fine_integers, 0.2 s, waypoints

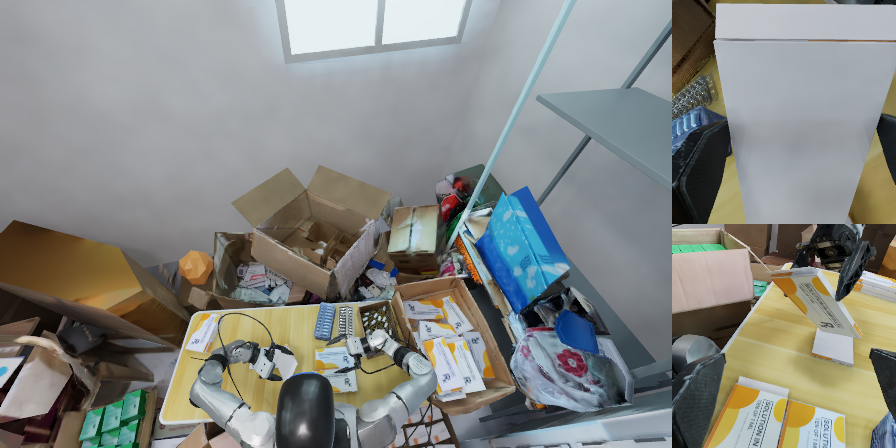R 208 -43 171, -19 96 -22, 97 23 13, 81. L 207 121 132, -19 -80 -56, -78 47 -42, 75. Camera -49 -63 1125, 67 -3 -74, -7 -100 -3
20805,-4314,17099,-11176,-15683,-10511,8115,20654,12147,13228,9369,-21821,10076,7531

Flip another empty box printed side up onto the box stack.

20990,-3323,17159,-10956,-15355,-10921,8220,20755,10730,14672,10070,-20012,11301,6514
